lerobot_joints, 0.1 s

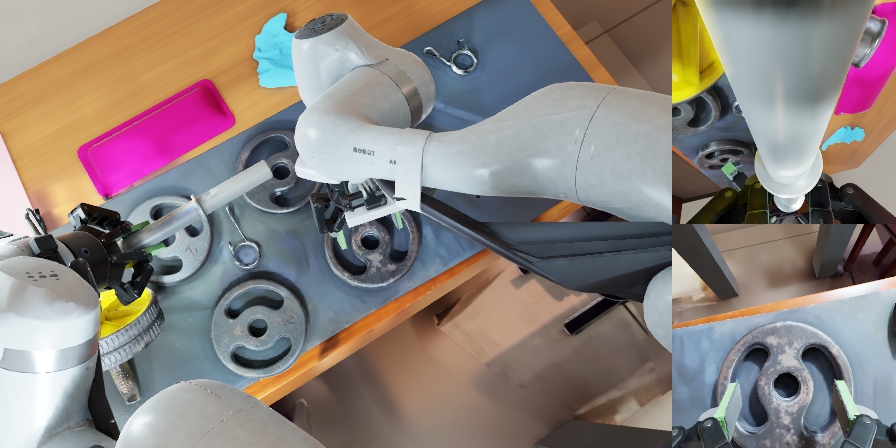R joints 7 57 16 -68 3 93 -149, 562 -50 56, -57 11 -82, 20 98 -1, 83. L joints 139 -43 -125 -99 -75 110 -44, 693 229 170, 18 -52 -84, 98 1 20, 28. Camera 390 119 1005, 22 -14 -97, -53 -85 0
{"right_j1.pos": 7.1, "right_j2.pos": 56.7, "right_j3.pos": 16.4, "right_j4.pos": -68.2, "right_j5.pos": 3.3, "right_j6.pos": 93.1, "right_j7.pos": -148.8, "right_grip.pos": 95, "left_j1.pos": 138.9, "left_j2.pos": -42.8, "left_j3.pos": -125.2, "left_j4.pos": -98.7, "left_j5.pos": -75.3, "left_j6.pos": 110.0, "left_j7.pos": -43.7, "left_grip.pos": 32}

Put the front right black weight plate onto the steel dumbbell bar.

{"right_j1.pos": 6.9, "right_j2.pos": 57.2, "right_j3.pos": 16.2, "right_j4.pos": -70.1, "right_j5.pos": 3.0, "right_j6.pos": 95.9, "right_j7.pos": -149.3, "right_grip.pos": 96, "left_j1.pos": 138.9, "left_j2.pos": -42.8, "left_j3.pos": -125.2, "left_j4.pos": -98.7, "left_j5.pos": -75.3, "left_j6.pos": 110.0, "left_j7.pos": -43.7, "left_grip.pos": 0}
